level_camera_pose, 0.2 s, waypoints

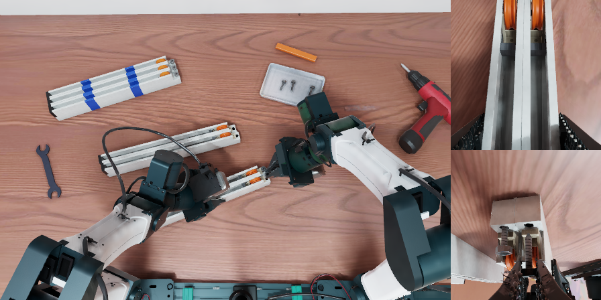R 73 832 245, -60 80 -9, 17 2 -99, 11. L -54 858 208, 66 70 26, 36 0 -93, 42. Camera 900, -4 94 34, 100 4 0
R518708311440580491517502401011 L486715302566570526536500407042

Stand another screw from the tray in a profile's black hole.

R518709311441580491517501401000 L487715302566570526536500407000
